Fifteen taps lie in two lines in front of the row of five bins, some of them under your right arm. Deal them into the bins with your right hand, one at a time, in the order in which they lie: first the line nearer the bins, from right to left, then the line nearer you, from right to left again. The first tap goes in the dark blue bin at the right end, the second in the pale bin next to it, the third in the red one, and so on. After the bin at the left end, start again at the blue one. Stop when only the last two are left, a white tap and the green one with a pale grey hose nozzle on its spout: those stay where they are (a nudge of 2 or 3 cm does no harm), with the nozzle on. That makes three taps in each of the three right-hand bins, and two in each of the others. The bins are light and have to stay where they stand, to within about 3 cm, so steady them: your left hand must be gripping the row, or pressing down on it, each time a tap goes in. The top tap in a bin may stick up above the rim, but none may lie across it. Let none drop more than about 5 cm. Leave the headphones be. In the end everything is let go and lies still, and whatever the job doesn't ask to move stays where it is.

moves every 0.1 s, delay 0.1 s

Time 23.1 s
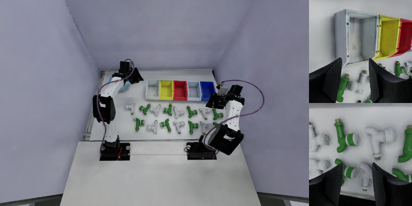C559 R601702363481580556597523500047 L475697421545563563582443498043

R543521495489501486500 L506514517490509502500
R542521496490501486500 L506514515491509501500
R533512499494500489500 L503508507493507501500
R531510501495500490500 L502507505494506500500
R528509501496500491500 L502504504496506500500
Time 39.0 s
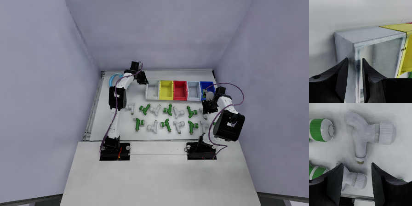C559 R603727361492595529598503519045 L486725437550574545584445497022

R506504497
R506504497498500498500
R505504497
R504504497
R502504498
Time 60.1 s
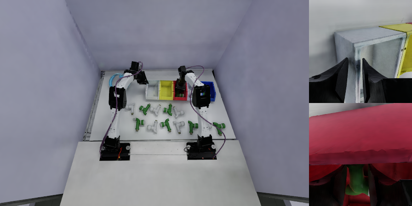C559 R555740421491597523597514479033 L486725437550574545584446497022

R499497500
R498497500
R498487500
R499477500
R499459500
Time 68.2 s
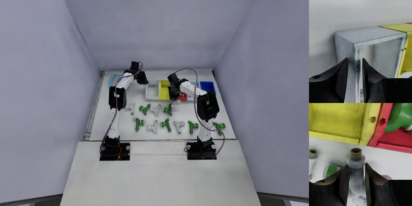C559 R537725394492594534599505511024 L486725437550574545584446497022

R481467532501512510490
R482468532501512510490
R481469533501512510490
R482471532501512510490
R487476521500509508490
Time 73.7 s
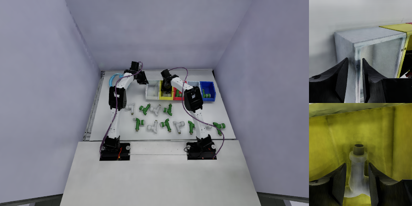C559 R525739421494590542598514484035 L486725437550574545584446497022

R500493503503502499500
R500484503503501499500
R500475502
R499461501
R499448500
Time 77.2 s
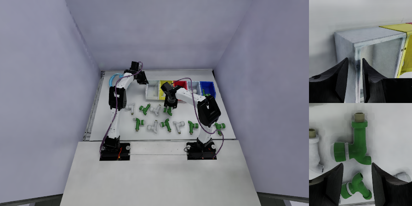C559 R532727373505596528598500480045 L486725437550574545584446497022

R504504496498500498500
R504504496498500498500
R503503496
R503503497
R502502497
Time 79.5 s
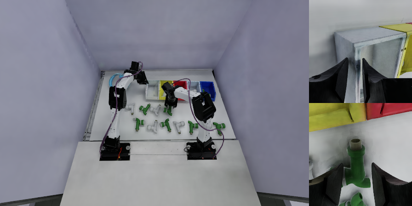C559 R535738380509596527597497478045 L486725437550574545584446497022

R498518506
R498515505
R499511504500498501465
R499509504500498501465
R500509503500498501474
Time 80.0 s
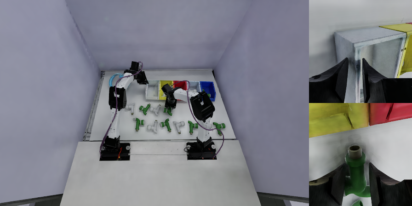C559 R535742380508596527598498478030 L486725437550574545584446497022

R500509502499498500488
R500509502499498500487
R500509502499498500487
R500499502
R500489503
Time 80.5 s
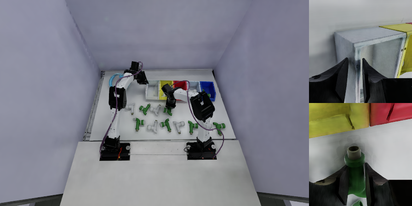C559 R535742381508596527598498478024 L486725437550574545584446497022

R497478507500498500490
R492467511502497500490
R484459522507495500490
R479456528510494499490
R477459530512492497490
R475463531512491496490
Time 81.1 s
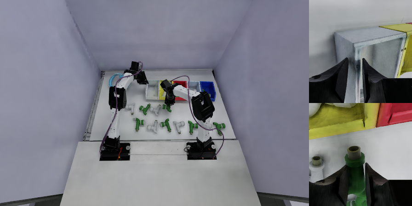C559 R531731385508595532598498480024 L486725437550574545584446497022

R476470532513490494490
R477473533513490493490
R476473535515490493490
R474472538516490493490
R473471540517490493490
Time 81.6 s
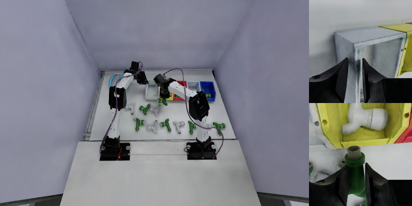C559 R521721396509588546599495490024 L486725437550574545584446497022

R473472541517490493490
R473473541517490493490
R473474540517490494490
R480479532513493495490
R481481530512494496490
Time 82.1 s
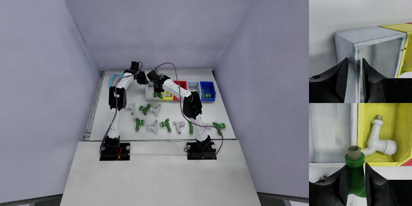C559 R511714408508579561599489500024 L486725437550574545584446497022

R482482530512495497490
R482482529511495498490
R484484524510496498490
R485487521509496499490
R488489518508497499490
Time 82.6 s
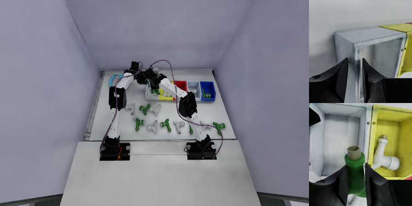C559 R505711416507573568599486505024 L486725437550574545584446497022

R489490517507497499490
R488490518507497500490
R489490517507498500490
R489490515507498500490
R489490515507498500490
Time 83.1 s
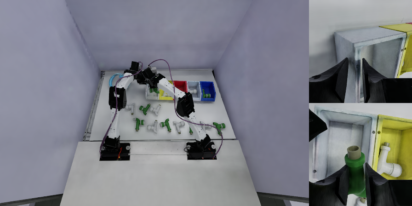C559 R503712419507571570598484506024 L486725437550574545584446497022

R491490512506498500490
R493489511505498500490
R495489509505499501490
R496488509505499501490
R496489508505499501490
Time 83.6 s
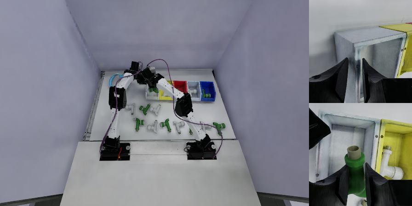C559 R501712421507570571598483507024 L486725437550574545584446497022

R496489508505499501490
R496489508505499501490
R495490508504500502490
R495492506504500502490
R496496504
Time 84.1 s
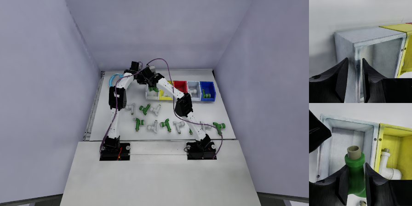C559 R501710422506568573598483508024 L486725437550574545584446497022

R500503500
R501504498
R501505498
R501505497
R501503498
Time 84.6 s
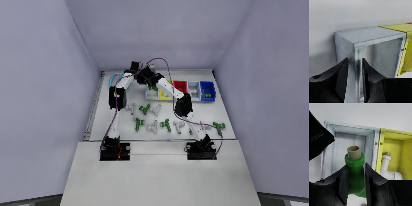C559 R500709423506566575598483507024 L486725437550574545584446497022

hold
hold
hold
R501507500501505502490
R502514500502511503490
R500526501502509503490
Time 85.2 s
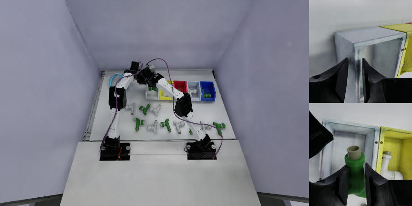C559 R500711423507567574598482506024 L486725437550574545584446497022

R497531503503507504490
R498541502502504503490
R498537502502503504490
R498524505504502504490
R499514506504502504490
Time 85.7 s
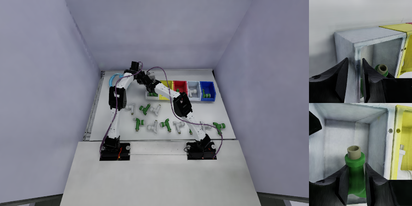C559 R501729421512569572598480502024 L486725437550574545584446497022

R500507506504502504490
R501505505503502503490
R502503502501502502514
R502502500499502502511
R503501499499501501510
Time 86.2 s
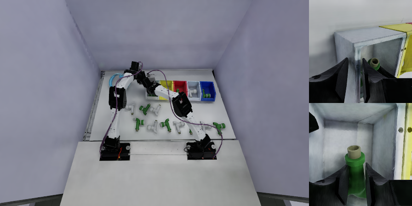C559 R501733422511566574598482501029 L486725437550574545584446497022

R503501499
R503501499
R503501499
R503491498
R501482497
R502470494498502501500
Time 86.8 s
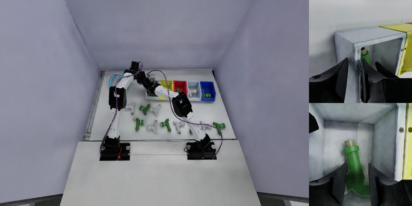C559 R501734422511566574598483500034 L486725437550574545584446497022

R502458491497503502500
R502453486496506503500
R502452481496508505500
R504460473494510506500
R505468464492511506500
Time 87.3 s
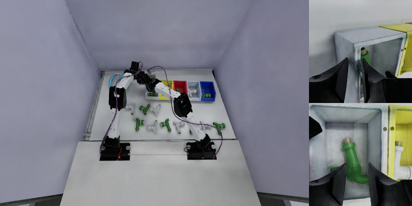C559 R501724420514569571599485495034 L486725437550574545584446497022

R505473456490513506500
R504473453490514508500
R503476451490516509506
R504480448489517510506
R504485447489518511508
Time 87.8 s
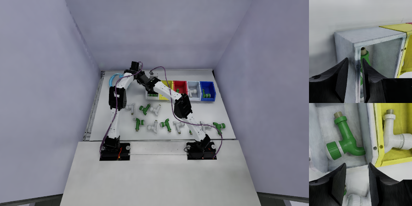C559 R503719406521577560597488481037 L486725437550574545584446497022

R504490447488518511500
R506496445487518510505
R506501445487517510500
R505507446487516509500
R504509449489514508500
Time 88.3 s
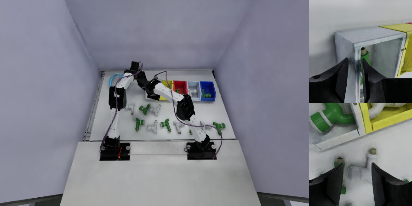C559 R504718389524585547593495463045 L486725437550574545584446497022

R500504462492511507500
R499504468495507506500
R498504474497505505500
R500506475497503504500
R497503479498503504500
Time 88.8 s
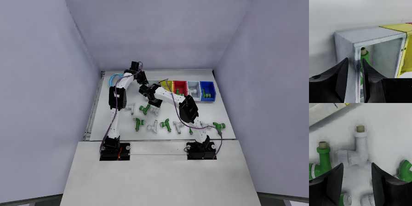C559 R506723376525589538588495454045 L486725437550574545584446497022

R496500486499502504500
R496500490499502503500
R498501492498501503500
R499502491
R499504490
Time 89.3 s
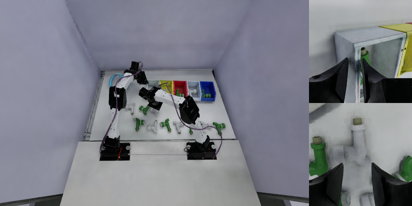C559 R505726373524589538588496452045 L486725437550574545584446497022

R499503490
R498502491
R498499492
R498496493
R498495494
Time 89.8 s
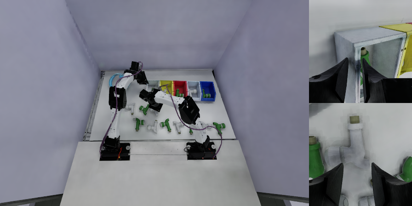C559 R506729371524590537587496452045 L486725437550574545584446497022

R498494493
R499495493
R500495493
R500495493
R501497495
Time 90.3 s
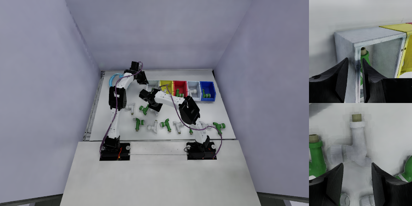C559 R505728371522590537588498452045 L486725437550574545584446497022

R501499496
R503501497
R503502498
R502502499
R502501500
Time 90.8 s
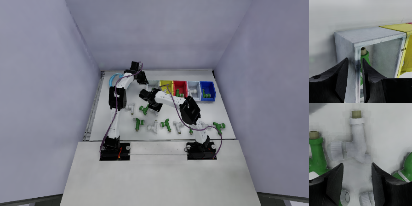C559 R504727370522591536588498452045 L486725437550574545584446497022

hold
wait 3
R503502509501498499500
R506502516501496500500
R511504527501495500500
R516506536501494500500
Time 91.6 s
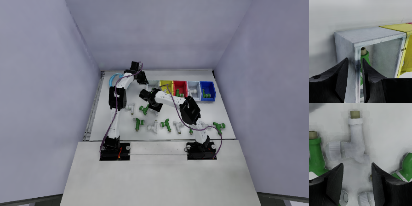C559 R505728370522591536588497453045 L486725437550574545584446497022

R514508537502495501500
R509511532502496501500
R502520519501496501500
R497525512501496501500
R496527507500497501500
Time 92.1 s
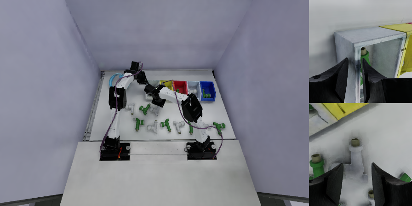C559 R511729380521590538589499454045 L486725437550574545584446497022

R496527505
R495525506
R497525506
R497524505
R498523504499498498500
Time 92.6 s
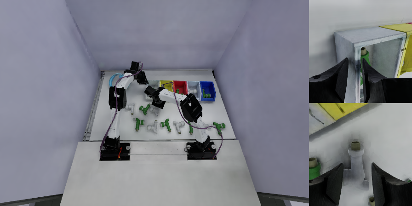C559 R511734380520590538589500455045 L486725437550574545584446497022

R499523504499498498500
R500523503498498498500
R500520503499498498500
R500517503
R500515503
